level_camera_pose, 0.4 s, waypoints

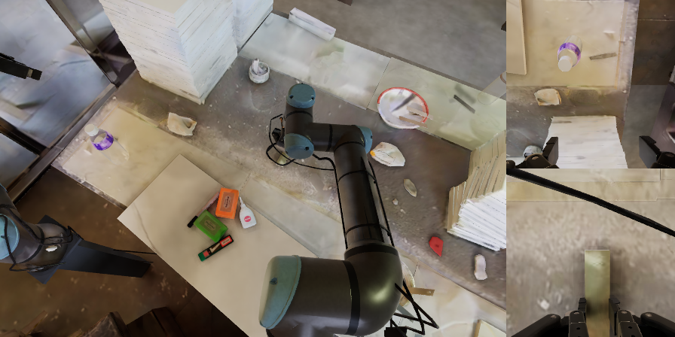R 128 885 472, 0 100 0, -87 0 49, 28. L -545 494 485, 23 88 42, -88 0 47, 87. Camera 907, 0 91 41, 100 0 0
R532721368500600500413500549028 L364624371523588542412500547087

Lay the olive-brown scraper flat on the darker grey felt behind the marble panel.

R532722368500600500413500550046
